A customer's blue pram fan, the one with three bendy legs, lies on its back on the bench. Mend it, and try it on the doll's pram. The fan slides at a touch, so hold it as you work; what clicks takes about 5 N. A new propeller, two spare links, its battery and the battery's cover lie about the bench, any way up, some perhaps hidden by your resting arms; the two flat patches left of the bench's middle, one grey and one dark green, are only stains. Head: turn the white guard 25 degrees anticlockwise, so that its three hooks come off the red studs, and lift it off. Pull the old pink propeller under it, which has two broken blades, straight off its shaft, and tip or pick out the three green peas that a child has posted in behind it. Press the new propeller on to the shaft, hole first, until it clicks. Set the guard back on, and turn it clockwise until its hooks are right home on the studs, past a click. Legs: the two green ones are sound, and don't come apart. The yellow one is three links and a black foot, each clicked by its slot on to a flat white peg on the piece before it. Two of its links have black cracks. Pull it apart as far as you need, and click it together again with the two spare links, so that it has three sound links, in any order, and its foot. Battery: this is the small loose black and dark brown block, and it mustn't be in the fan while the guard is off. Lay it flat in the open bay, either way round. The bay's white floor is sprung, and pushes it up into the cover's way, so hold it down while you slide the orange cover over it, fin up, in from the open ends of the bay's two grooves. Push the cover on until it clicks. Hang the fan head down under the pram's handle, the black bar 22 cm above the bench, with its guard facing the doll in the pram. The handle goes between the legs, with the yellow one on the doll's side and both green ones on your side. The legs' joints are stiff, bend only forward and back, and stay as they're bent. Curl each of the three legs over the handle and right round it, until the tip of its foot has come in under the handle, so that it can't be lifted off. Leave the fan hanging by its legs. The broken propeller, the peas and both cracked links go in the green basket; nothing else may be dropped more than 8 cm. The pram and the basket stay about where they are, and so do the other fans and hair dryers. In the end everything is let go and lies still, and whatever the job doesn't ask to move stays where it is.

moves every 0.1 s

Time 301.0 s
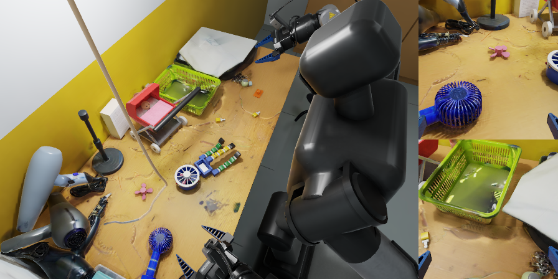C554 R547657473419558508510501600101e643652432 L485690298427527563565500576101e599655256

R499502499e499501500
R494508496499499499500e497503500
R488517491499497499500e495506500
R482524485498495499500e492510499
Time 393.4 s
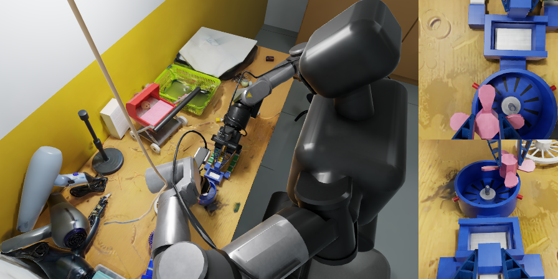C554 R506708368463557426411500545018e588648448 L490703348517591538591501458019e490617262

L525498494500506498490e503495495
L510498498e501497498
L502498501
L501498501
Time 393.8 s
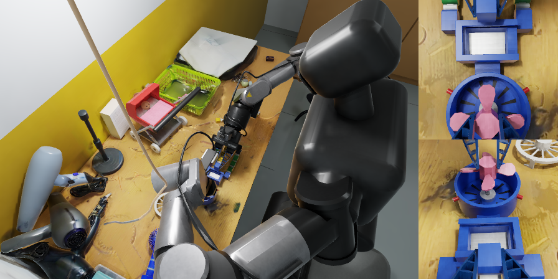C554 R506708368463557426411500545018e588648448 L494703346519591537589499455019e491616262

L501498501
L501498501
L501499501
L501499501
L500499501
hold
L500501501
L500502501
L500503501
L501504500
L501504500
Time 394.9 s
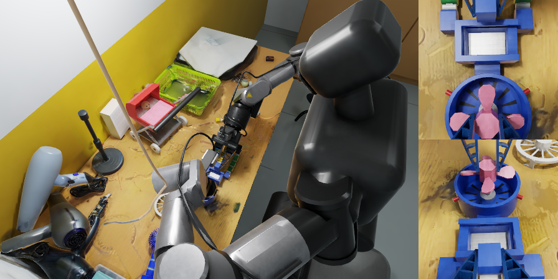C554 R506708368463557426411500545018e588648448 L494704346519591537589500455019e491617262

L501504500
L501504501
L500504501
L500503500
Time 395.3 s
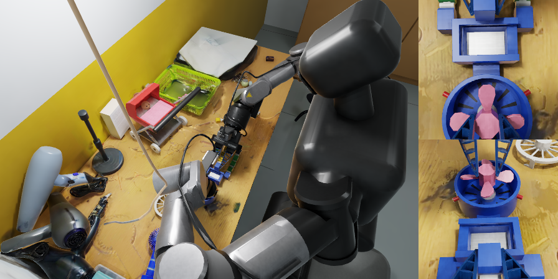C554 R506708368463557426411500545018e588648448 L495706346519591537589499455019e490618262

L500504500
L500504500
L500504500
L500504501
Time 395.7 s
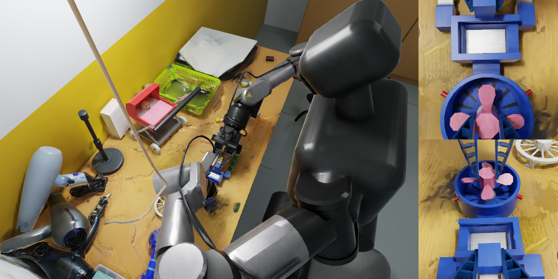C554 R506708368463557426411500545018e588648448 L495707346519591537589500455019e490618262

L500504501
L500504500
L500504500
L501504500
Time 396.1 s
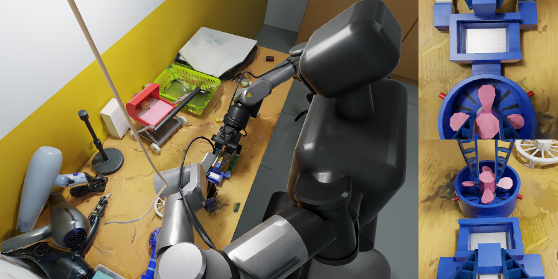C554 R506708368463557426411500545018e588648448 L495708346519591537589500455019e490619262

L500505500
L500505500
L500505500
L500505500
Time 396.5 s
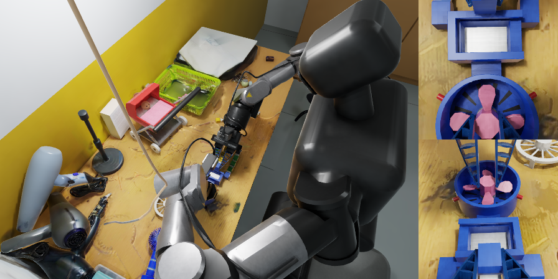C554 R506708368463557426411500545018e588648448 L495710347519591537589499455019e490620263

L500505500
L500504500
L500505500
L500505499
L500500500
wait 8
L500500500500500500525
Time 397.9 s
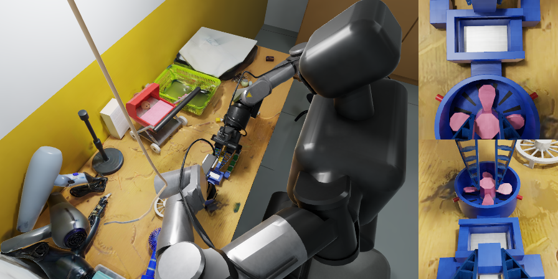C554 R506708368463557426411500545018e588648448 L495711347519591537589500455022e490621263

L500500500500500500525
L500500500500500500519
hold
hold
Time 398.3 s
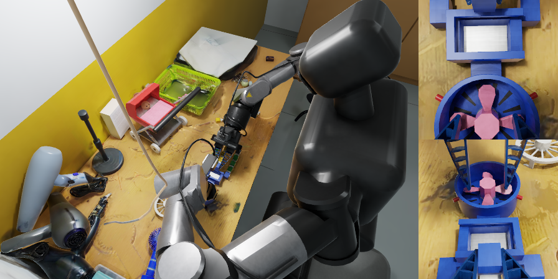C554 R506708368463557426411500545018e588648448 L495711347519591537589500455043e490620263

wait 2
L500485500
L500470500
L498477503
L499493502
